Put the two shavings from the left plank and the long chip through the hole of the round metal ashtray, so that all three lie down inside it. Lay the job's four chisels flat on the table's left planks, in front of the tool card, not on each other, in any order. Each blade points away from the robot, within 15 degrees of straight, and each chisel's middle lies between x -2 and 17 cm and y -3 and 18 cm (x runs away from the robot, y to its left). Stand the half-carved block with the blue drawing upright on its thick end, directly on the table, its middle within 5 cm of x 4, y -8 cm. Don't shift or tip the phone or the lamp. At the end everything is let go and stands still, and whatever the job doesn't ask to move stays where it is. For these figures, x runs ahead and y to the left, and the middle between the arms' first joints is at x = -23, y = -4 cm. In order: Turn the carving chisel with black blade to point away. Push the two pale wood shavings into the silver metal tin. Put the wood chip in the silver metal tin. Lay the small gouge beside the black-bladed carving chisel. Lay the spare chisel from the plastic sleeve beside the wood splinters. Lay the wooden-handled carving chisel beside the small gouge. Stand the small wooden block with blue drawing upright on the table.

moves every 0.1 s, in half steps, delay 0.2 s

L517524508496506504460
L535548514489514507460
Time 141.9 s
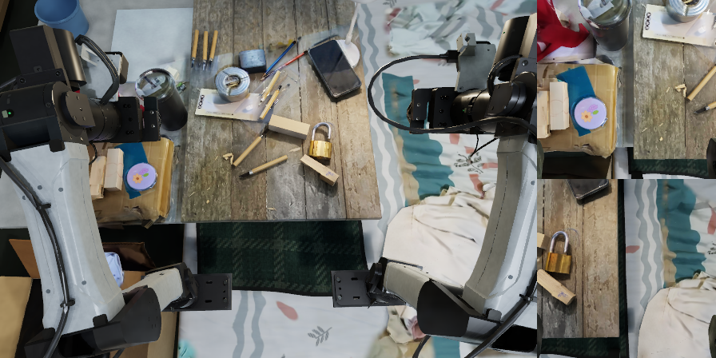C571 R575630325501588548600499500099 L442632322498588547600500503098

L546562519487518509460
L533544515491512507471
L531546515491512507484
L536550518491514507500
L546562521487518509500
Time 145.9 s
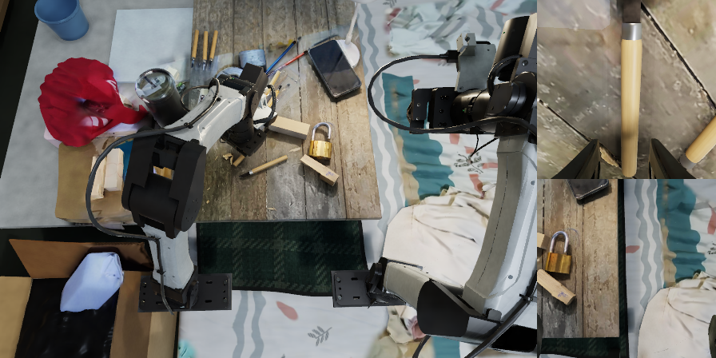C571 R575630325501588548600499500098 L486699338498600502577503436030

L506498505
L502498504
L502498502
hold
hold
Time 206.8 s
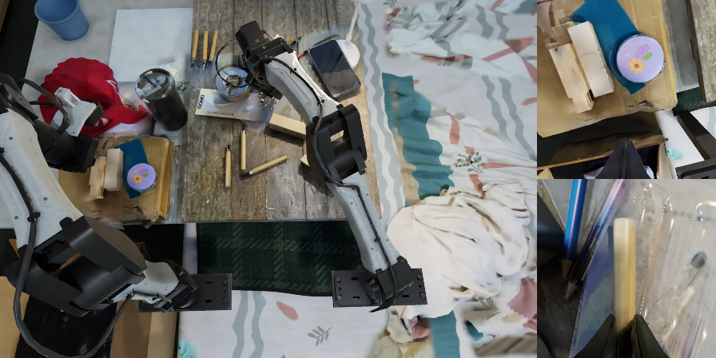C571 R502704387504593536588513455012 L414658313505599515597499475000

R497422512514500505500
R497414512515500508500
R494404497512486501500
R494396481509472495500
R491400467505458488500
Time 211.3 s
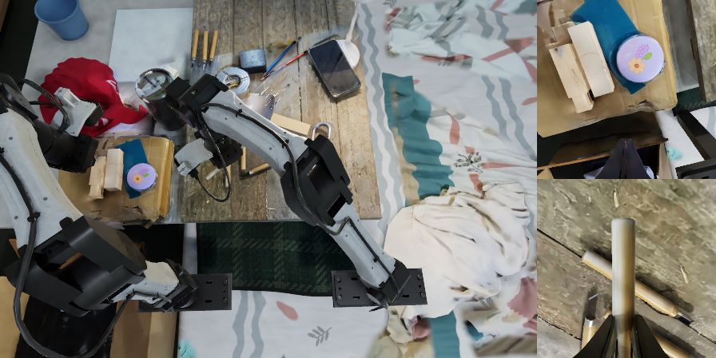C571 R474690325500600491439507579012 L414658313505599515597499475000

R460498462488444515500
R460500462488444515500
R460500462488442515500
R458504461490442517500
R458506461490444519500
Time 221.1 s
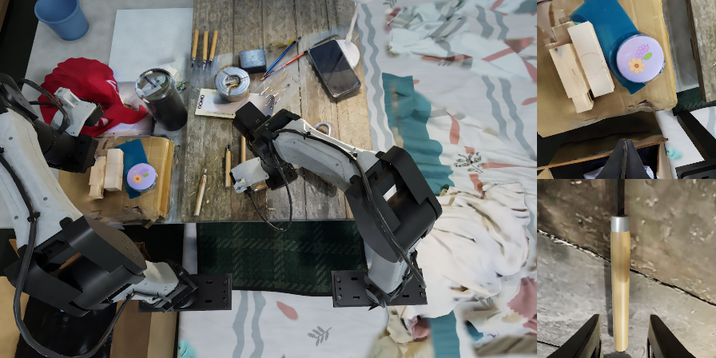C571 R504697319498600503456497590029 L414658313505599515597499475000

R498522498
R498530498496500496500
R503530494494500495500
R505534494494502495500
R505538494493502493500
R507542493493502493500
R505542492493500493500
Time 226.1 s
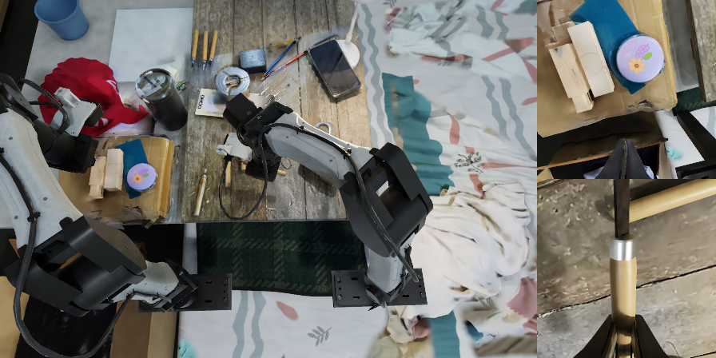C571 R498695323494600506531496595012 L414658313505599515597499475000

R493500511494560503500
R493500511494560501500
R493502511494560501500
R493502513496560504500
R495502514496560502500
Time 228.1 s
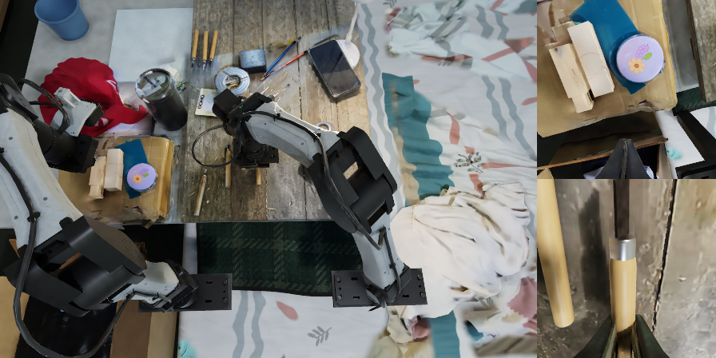C571 R494702328501600499600499505012 L414658313505599515597499475000

R501516506
R501512506
R501508506
R504506504
R504506504
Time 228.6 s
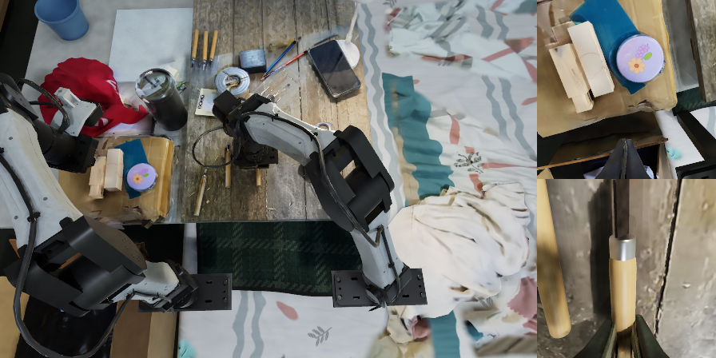C571 R494704328501600498600499505012 L414658313505599515597499475000

R504506504
R504506504
R502506504
R500504502
R500502500
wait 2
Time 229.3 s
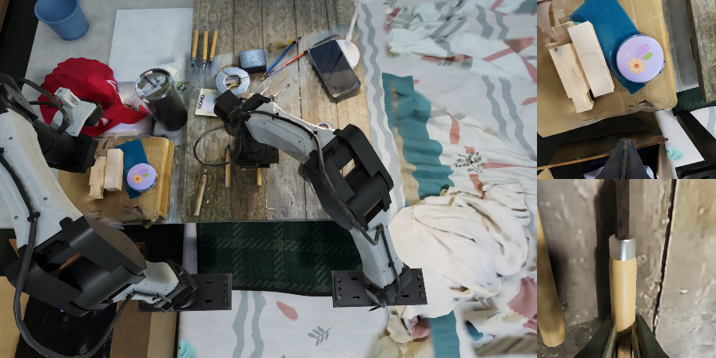C571 R495705329501600498600499504012 L414658313505599515597499475000

hold
hold
R500498500498500498514
R500498500500500498511
R498498502500500500505
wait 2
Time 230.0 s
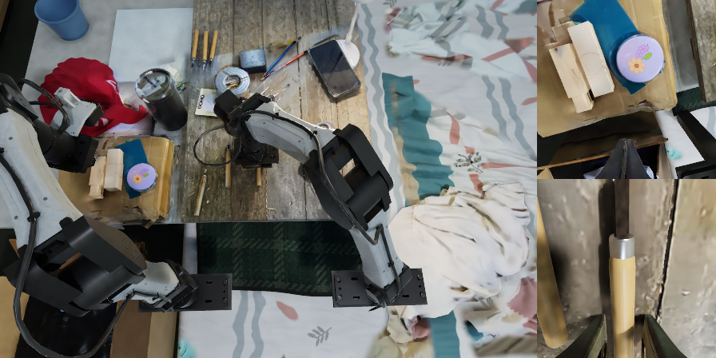C571 R495705329501600498600499503023 L414658313505599515597499475000

hold
R493466507507500507500
R489432511515500514500
R489426513515500514500
R489422513517500514500
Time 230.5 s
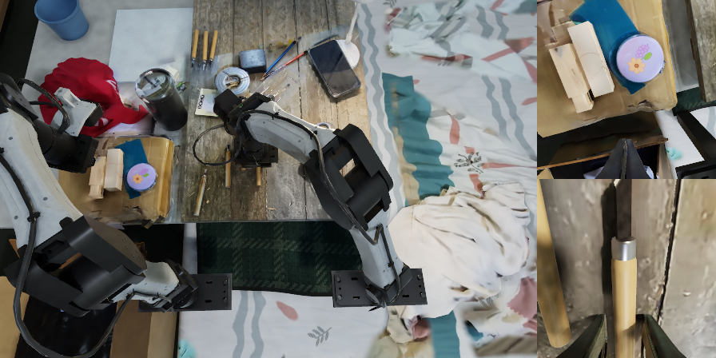C571 R494704329500600498600500503023 L414658313505599515597499475000

R514432505510486505515
R540440498502470496515
R559450498501456492508
R560454502503446492500
R562462498501442492500
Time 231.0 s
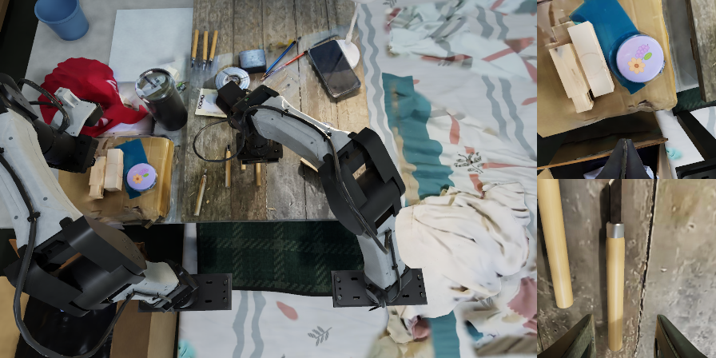C571 R497696329500600499600500509037 L414658313505599515597499475000

R569472491497440488500
R576482488493438485500
R580488486491438485500
R580490486491436487500
R580490484491436487500
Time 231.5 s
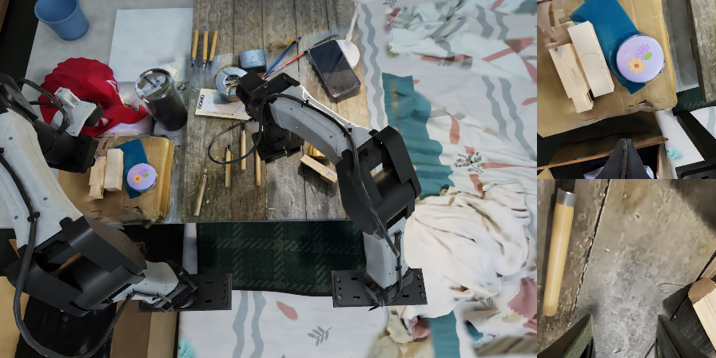C571 R509692329506600495592497539038 L414658313505599515597499475000

R574492483489438489500
R568492485489444491500
R558494486491452491500
R548498485495460493500
R540498486496468496500
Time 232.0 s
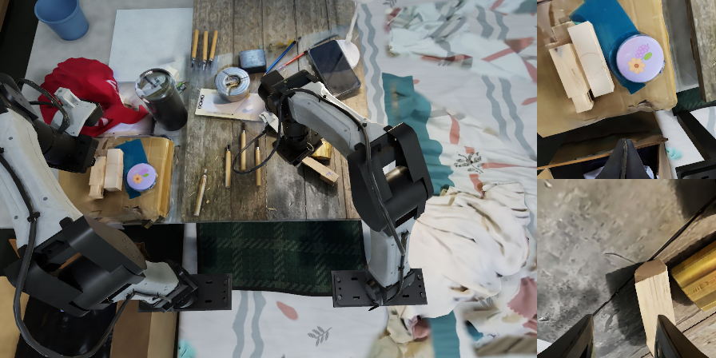C571 R522694328515598489575496566038 L414658313505599515597499475000

R533498487496474496500
R529498491498478496500
R525500491498480496500
R527500491498480496500
R525500492498482498500
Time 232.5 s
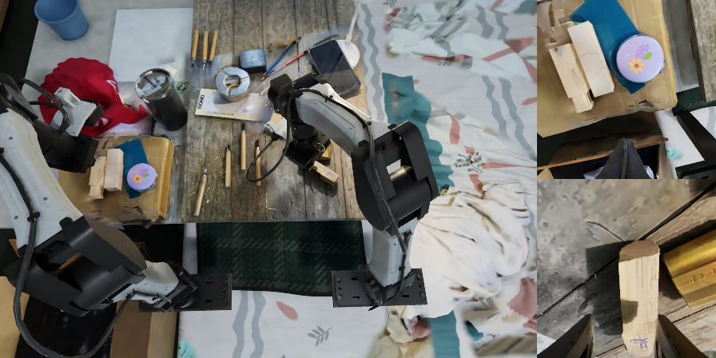C571 R528695326519597486564499577038 L414658313505599515597499475000

R523500492500484498500
R517498494500488498500
R515494493502490498500
R513492493502492498500
R511492493502494498500
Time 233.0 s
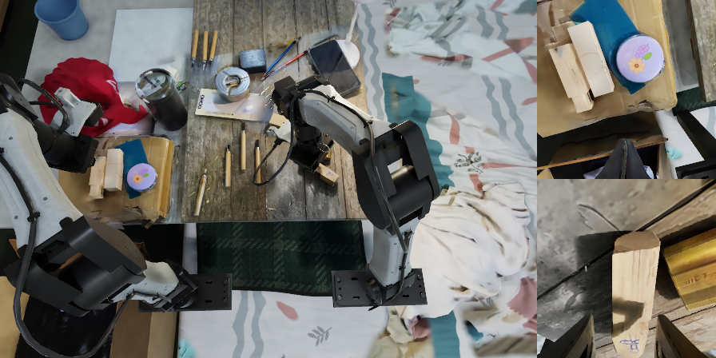C571 R530697326521597485558500581038 L414658313505599515597499475000

R511492493
R511492493
R508492497
R504492500
hold
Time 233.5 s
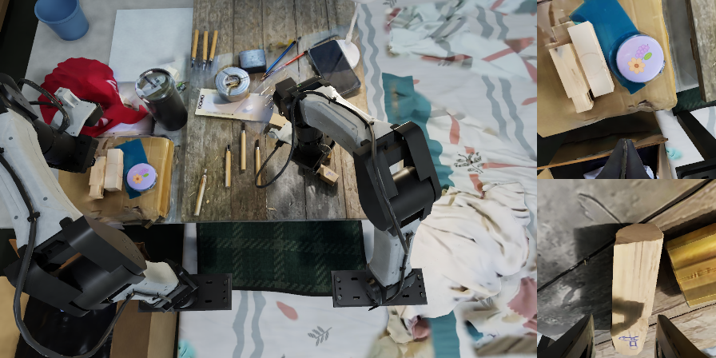C571 R531696325522596485557500582038 L414658313505599515597499475000

hold
hold
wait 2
R500512500498502498500
R502522500
R504528500494502495500
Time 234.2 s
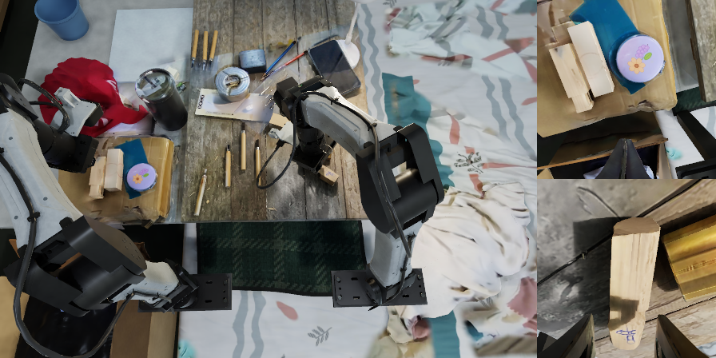C571 R532696325522597487556499583038 L414658313505599515597499475000

R504526496493502493500
R504528496493504493500
R504534496493504493500
R504536496491504493500
R505538494491504491500
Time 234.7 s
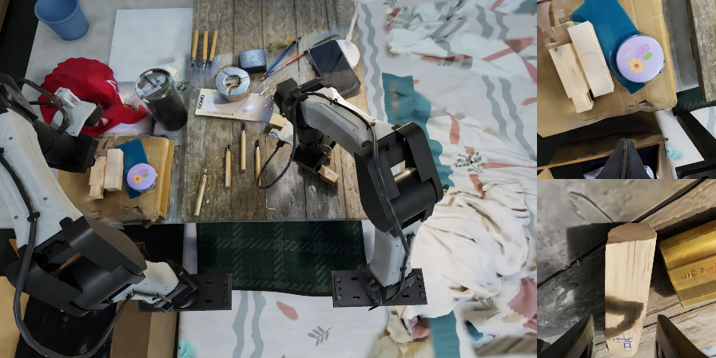C571 R532697326523597487556498583038 L414658313505599515597499475000

R507540495491504491500
R504532496493504493500
R505526494493504493500
R503522494493504493500
R503522494492504495500
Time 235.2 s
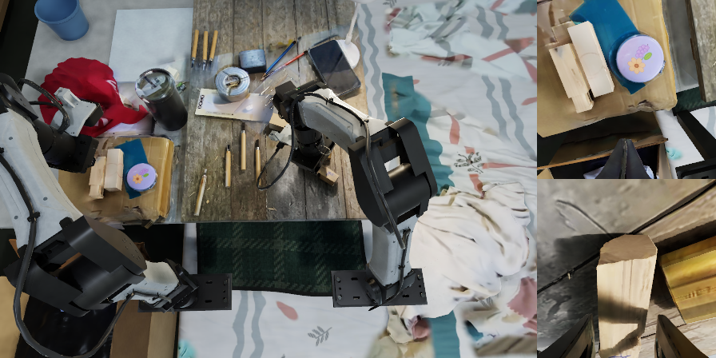C571 R532700326525596486556498583038 L414658313505599515597499475000

R502522496494504495500
R500520496494504495500
R500516496496504496500
R500508500
hold
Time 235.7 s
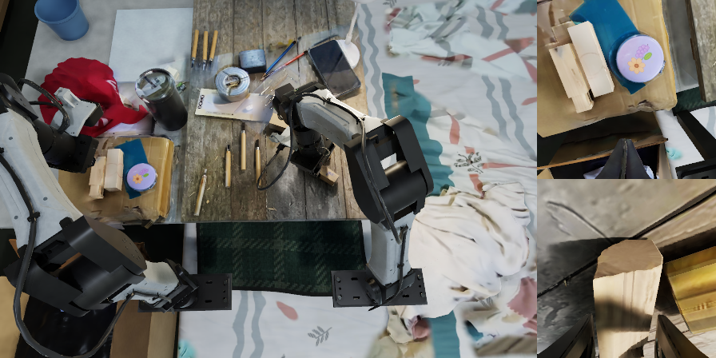C571 R533703326526595483557499582038 L414658313505599515597499475000

hold
hold
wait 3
R498500502500500502494
R498500502500500502494
R498498502500500502488
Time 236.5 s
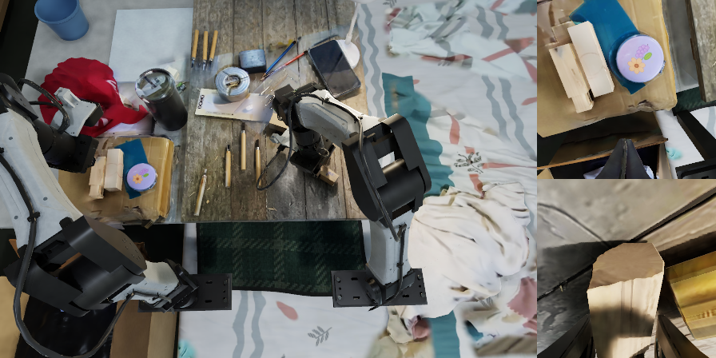C571 R533703325527595483558498582036 L414658313505599515597499475000

R498498502500500502488
R498498502500500502488
R498498502500500502488
R498498502500498502494
R498500502500500502494
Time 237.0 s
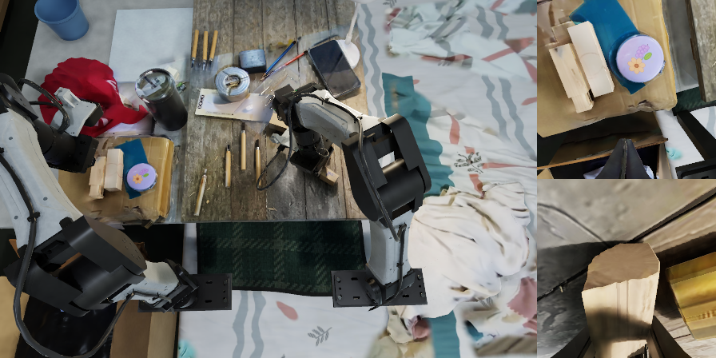C571 R533703326527595483558499582026 L414658313505599515597499475000

R498500500500500502494
R498500500500500500504
R495466510511500507500
R490432519523500512500
R490424519525500513500
R490426517525500513500
R487436509520496522500
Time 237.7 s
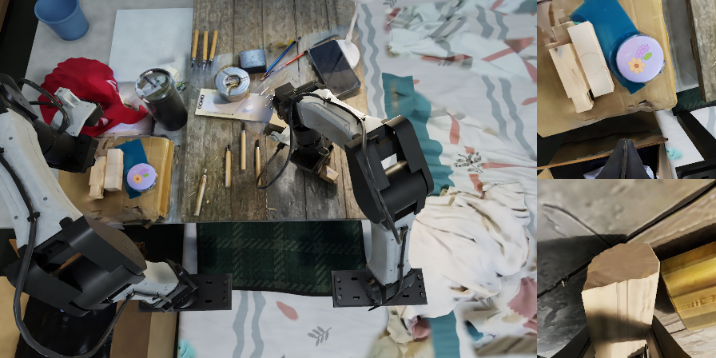C571 R532700327525596486558496581026 L414658313505599515597499475000

R486440499515492534500
R483446490514488544500
R484460478509486547500
R481478470507484549500
R479486468507482549500
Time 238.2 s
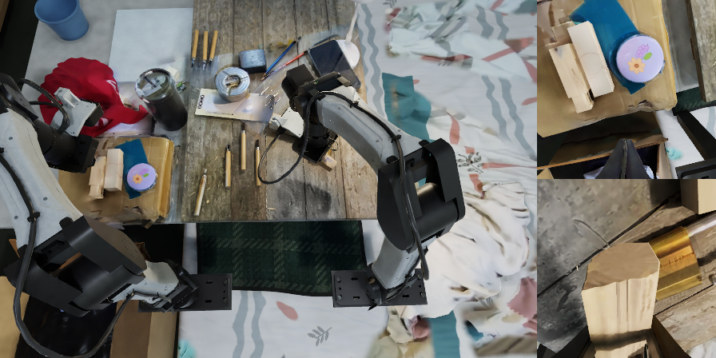C571 R529688330507600501557495582026 L414658313505599515597499475000

R477486466507482549500
R475486467509480549500
R473488467511480551500
R471488465511480551500
R471488465511482551500
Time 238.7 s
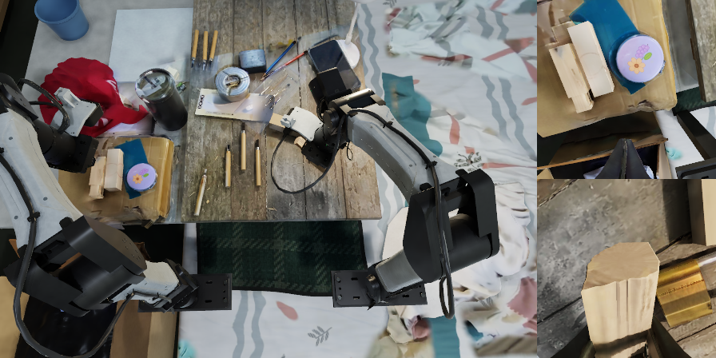C571 R526686329476596510550503586026 L414658313505599515597499475000

R469488465513482552500
R471490465513482552500
R472490463513482552500
R472492463513482552500
R470492461515482554500
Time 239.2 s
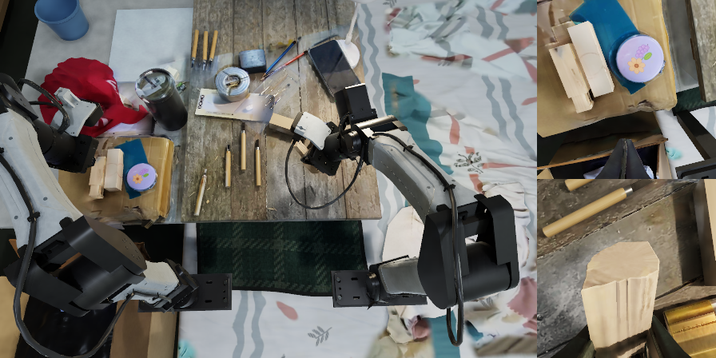C571 R522686328447583519541506591026 L414658313505599515597499475000

R470492459515484554500
R470492457513484552500
R472494455513484552500
R474498455511486551500
R481508454500488542500
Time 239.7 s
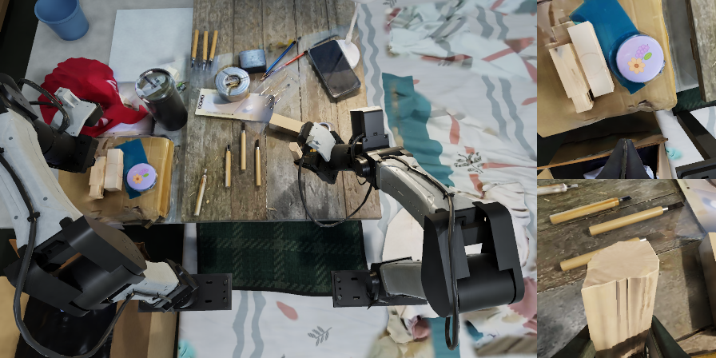C571 R518686327423558527533500595026 L414658313505599515597499475000

R485522452489490533500
R488524459487492527500
R492524463488494523500
R494526463486494521500
R495522465484496516500
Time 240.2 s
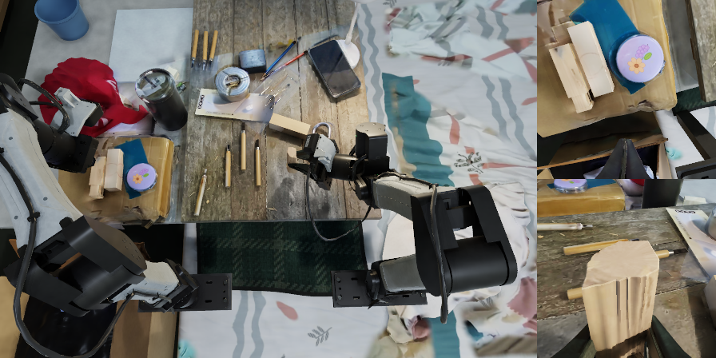C571 R514686325411535528528493596026 L414658313505599515597499475000

R499516468483496510500
R501510472485498507500
R500506476489498505500
R502508476489498505500
R502510478490498503500
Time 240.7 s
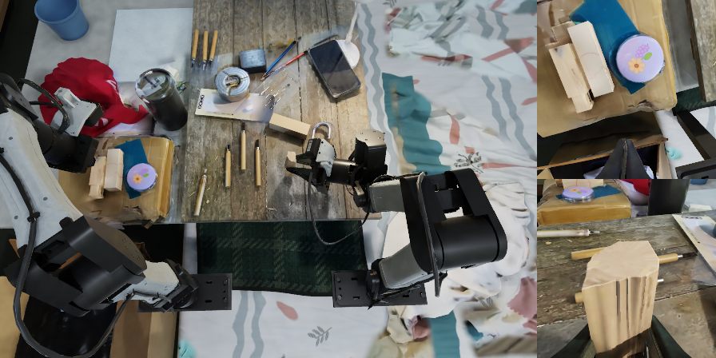C571 R514688324408529527527497596026 L414658313505599515597499475000

R502506484492498503500
R501502490
R501502494
hold
hold
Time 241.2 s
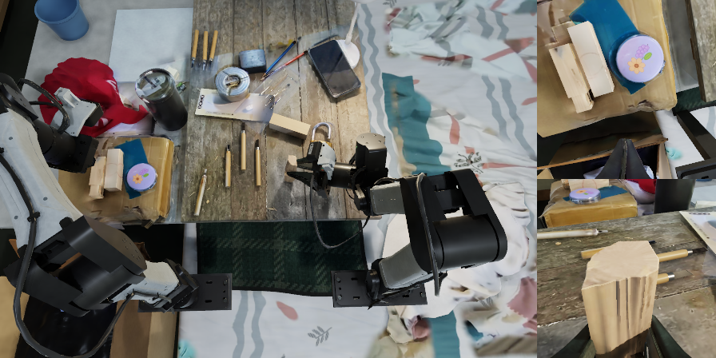C571 R514689321407528525526501596026 L414658313505599515597499475000

hold
R500504500
R500510500502500498500
R500512500
R500514500502498498500
R500512502
R500512502506498497500
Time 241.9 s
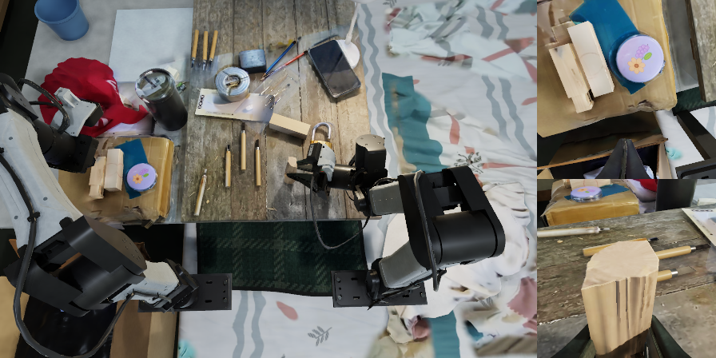C571 R514691321407529524526503596026 L414658313505599515597499475000

R500510502506498497500
R500512502504498496500
R500512502502498498500
R500516500498500498500
R500500500500500500500
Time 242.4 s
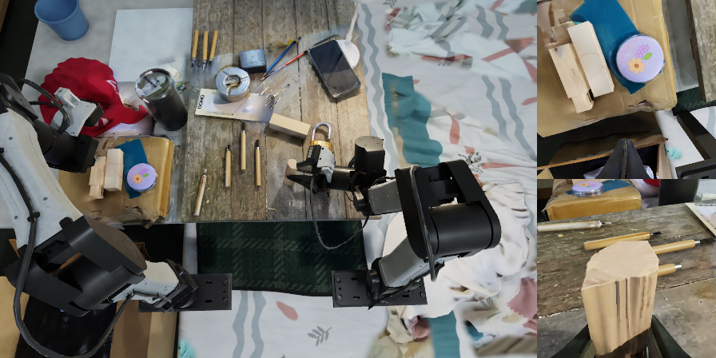C571 R514692320407529523525503597026 L414658313505599515597499475000

hold
hold
hold
R500500500500500500524
R500500500500500500524
R500500500500500500513
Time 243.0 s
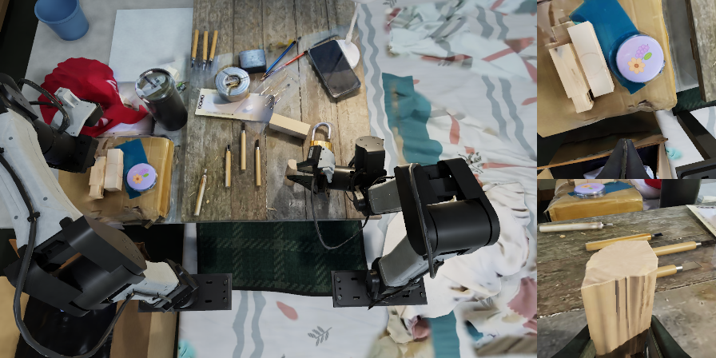C571 R514692320407528523524502597031 L414658313505599515597499475000

hold
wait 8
R517482496
R533462493
R549428495512498501500
R552406499524494502500
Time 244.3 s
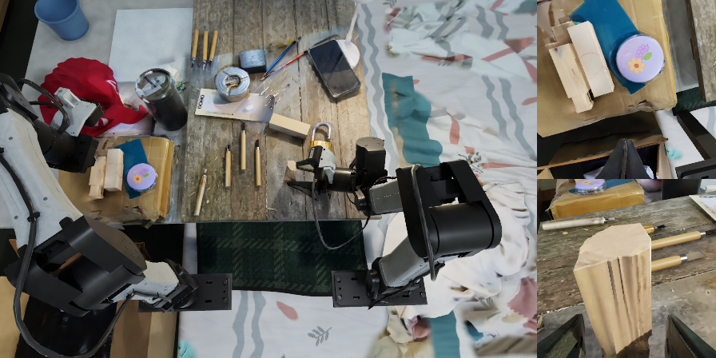C571 R516693318407531522526510596049 L414658313505599515597499475000

R549410511521496492500
R546424519514498481500
R546442525509500473500
R549456529505504466500
R553466530500508462500
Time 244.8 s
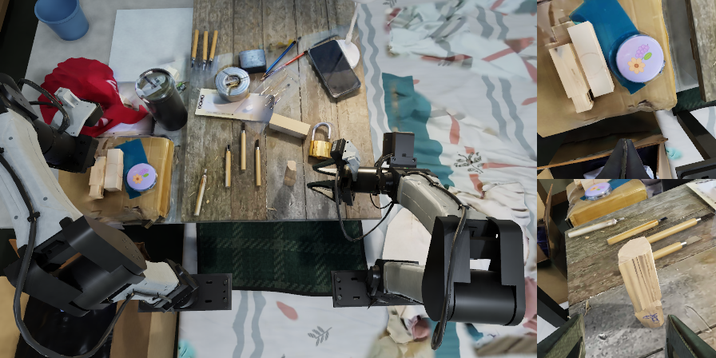C571 R526682314409538519529525592049 L414658313505599515597499475000

R555472528496510459500
R560474526492512457500
R560476522488516457500
R562478522486518456500
R562478520482522456500
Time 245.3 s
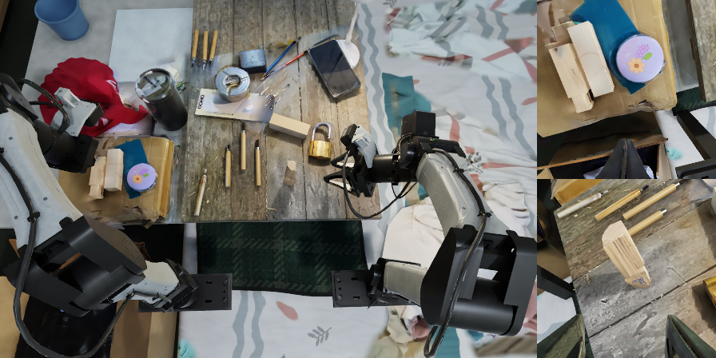C571 R536676315420558516541532586049 L414658313505599515597499475000

R564478519482526458500
R567478517480528458500
R567478515480530456500
R567478517482532456500
R569480515482534456500
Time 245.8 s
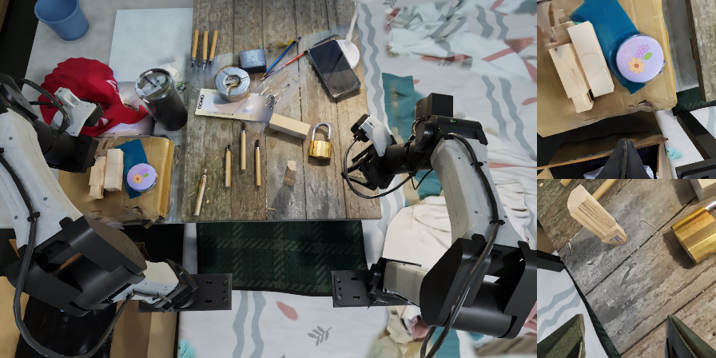C571 R546673315439578513559533573049 L414658313505599515597499475000

R567480513482534456500
R569480513484536456500
R567482515484536456500
R551488513489528467500
R547488513493526469500
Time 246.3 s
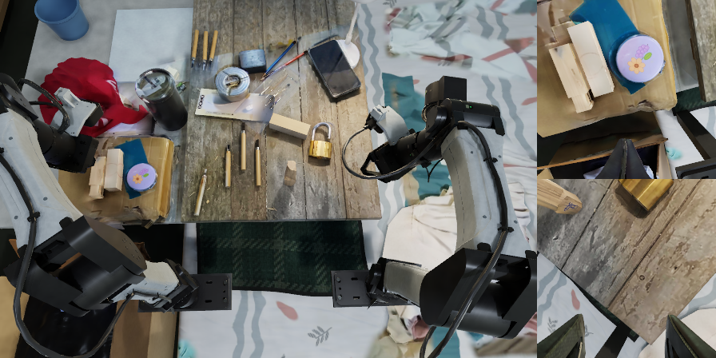C571 R557670316463592511580525555049 L414658313505599515597499475000

R543486510493524471500
R541484512495522471500
R531486513496514478500
R527488513498512480500
R525490515500512480500
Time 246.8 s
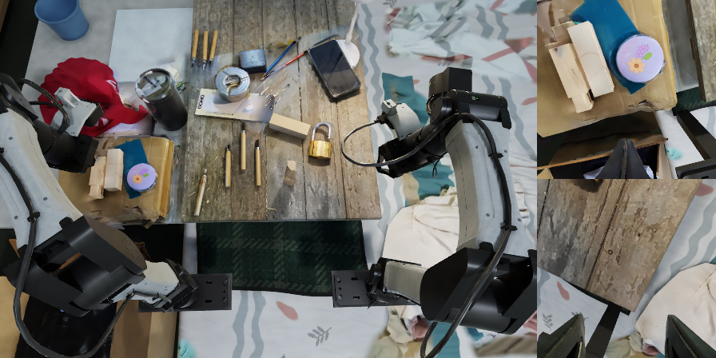C571 R565669315481598508591514539049 L414658313505599515597499475000

R525490515500512480500
R525488513500512480500
R525488515500512480500
R521488512500510482500
R517488514501506486500
